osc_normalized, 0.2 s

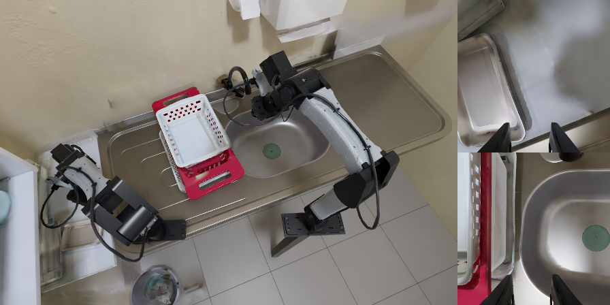R 298 -87 272, 37 34 -87, 41 -90 -17, 27. L 96 501 99, -19 43 -88, 95 -14 -27, 27. Camera -176 10 904, 47 0 -88, -4 -100 -2

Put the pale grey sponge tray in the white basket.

[-0.032, -0.092, 0.020, -0.011, -0.015, 0.008, 0.43, -0.090, 0.098, -0.141, 0.052, 0.057, 0.178, 0.47]
